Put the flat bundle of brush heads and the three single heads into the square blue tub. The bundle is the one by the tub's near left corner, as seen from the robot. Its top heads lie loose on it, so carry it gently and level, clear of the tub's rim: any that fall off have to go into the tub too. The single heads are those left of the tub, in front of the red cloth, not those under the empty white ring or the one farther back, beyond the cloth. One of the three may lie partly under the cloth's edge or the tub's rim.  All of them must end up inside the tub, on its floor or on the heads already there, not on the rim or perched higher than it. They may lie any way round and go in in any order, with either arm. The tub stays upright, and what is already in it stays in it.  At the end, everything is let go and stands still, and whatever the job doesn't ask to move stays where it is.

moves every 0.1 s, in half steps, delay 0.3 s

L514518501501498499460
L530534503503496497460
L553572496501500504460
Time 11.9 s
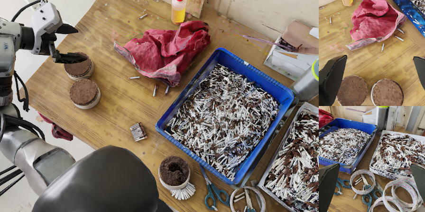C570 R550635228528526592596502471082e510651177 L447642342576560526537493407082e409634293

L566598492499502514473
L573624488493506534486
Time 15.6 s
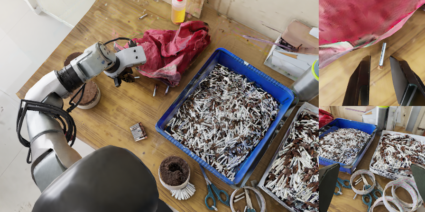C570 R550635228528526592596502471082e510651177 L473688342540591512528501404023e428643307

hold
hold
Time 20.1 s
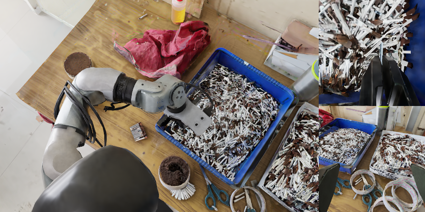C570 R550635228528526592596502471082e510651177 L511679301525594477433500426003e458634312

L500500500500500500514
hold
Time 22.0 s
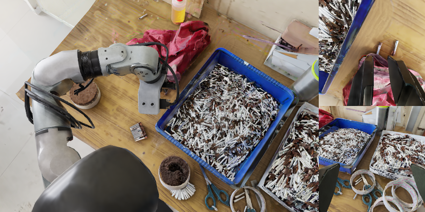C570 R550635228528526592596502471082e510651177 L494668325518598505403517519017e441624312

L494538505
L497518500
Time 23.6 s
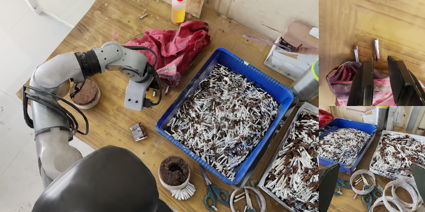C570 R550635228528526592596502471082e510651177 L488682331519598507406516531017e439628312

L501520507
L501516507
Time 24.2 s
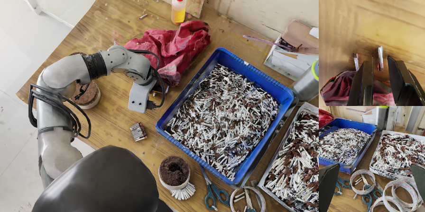C570 R550635228528526592596502471082e510651177 L490687332519598506406516531011e441631313

L499504501
L499504501
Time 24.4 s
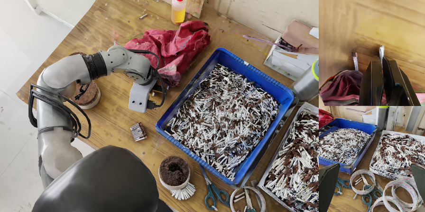C570 R550635228528526592596502471082e510651177 L490688332519598507406516531003e441631313

L490478498
L481454493
L471428489
L471414486
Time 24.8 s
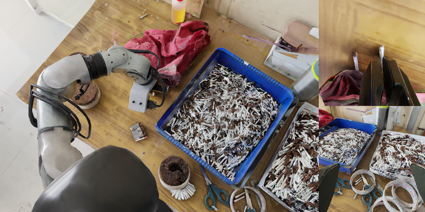C570 R550635228528526592596502471082e510651177 L490687332519598507406516531003e441630313

L481440488
L495472488
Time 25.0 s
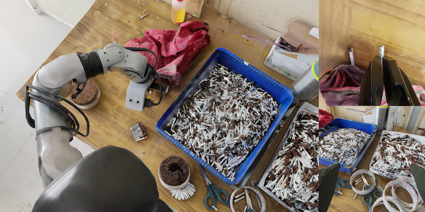C570 R550635228528526592596502471082e510651177 L487684333517598508406514530003e439628312

L502492493
L500492500
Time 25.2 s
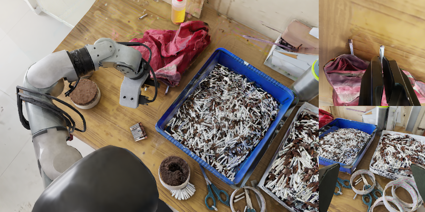C570 R550635228528526592596502471082e510651177 L484677332518598508406514530003e436625311

L501494501
L501494501
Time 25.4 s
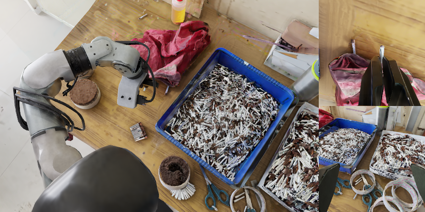C570 R550635228528526592596502471082e510651177 L484675331518598507406515531003e435625311

L501494501
L501496501
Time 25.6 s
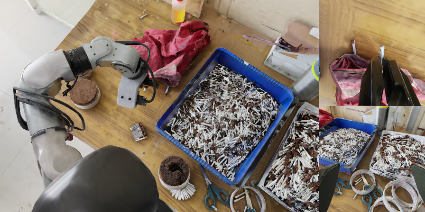C570 R550635228528526592596502471082e510651177 L484675331518598507406515531003e435625311

hold
hold
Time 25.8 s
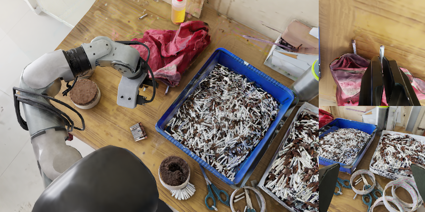C570 R550635228528526592596502471082e510651177 L484675331518598507406515531003e435624311

hold
L512484486
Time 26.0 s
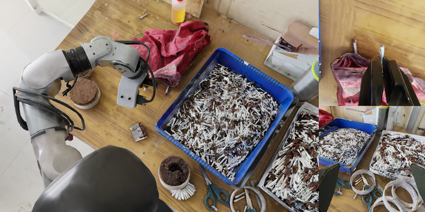C570 R550635228528526592596502471082e510651177 L484675331518598507406515531003e435624311

L525468472501500501497
L550450442503502506497
L565442423504504510497
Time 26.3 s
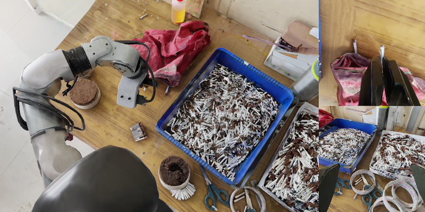C570 R550635228528526592596502471082e510651177 L484674331518598507406515531003e435624311

L577454406505506512497
L579472402506506513497
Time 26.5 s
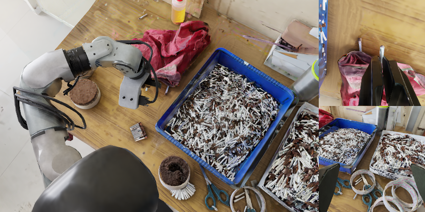C570 R550635228528526592596502471082e510651177 L487671328518598509406514531003e436623311

L576510405506504513497
L569540413508502515497
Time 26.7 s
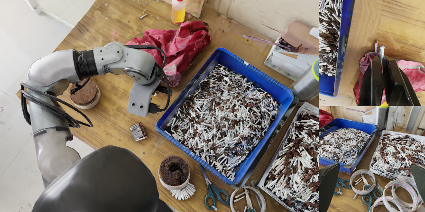C570 R550635228528526592596502471082e510651177 L494665321516598510407512534003e441622312

L547568447508498512497e578510488
L531578469508498506497e556512487
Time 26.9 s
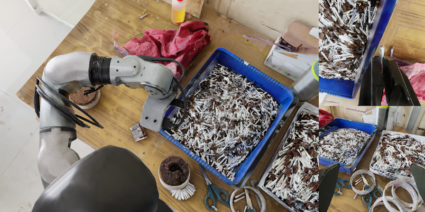C570 R550635228528526592596502471082e510651177 L502663311513599510408508538003e450622313

L511570498506496503497
L507558499
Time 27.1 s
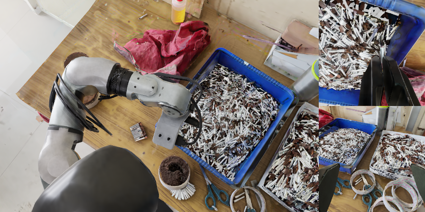C570 R550635228528526592596502471082e510651177 L508667303509599511408504540003e458624312

L504532504
L504514502
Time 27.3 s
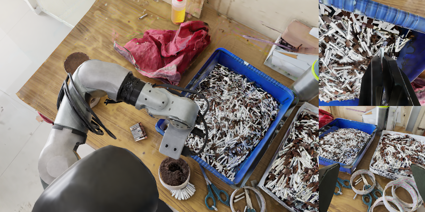C570 R550635228528526592596502471082e510651177 L510674300506599513408501540003e463625311

L503504503
L504504502
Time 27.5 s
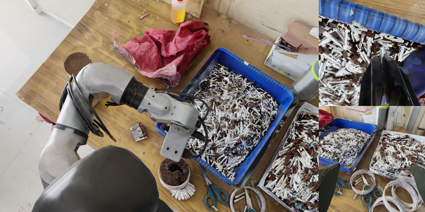C570 R550635228528526592596502471082e510651177 L510678300505599513408500539003e464626311

L504502502e504492499
Le504492499
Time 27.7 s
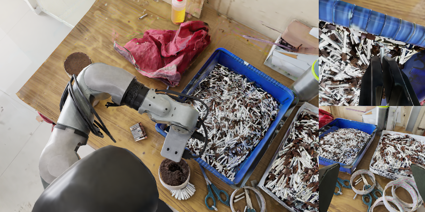C570 R550635228528526592596502471082e510651177 L510679301506599513408500539003e464627311

hold
hold
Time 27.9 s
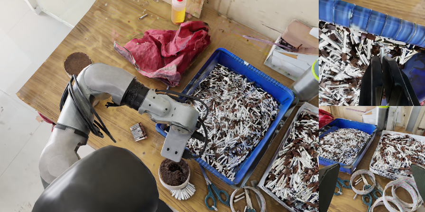C570 R550635228528526592596502471082e510651177 L510679301506599513408500539003e464627311

hold
hold
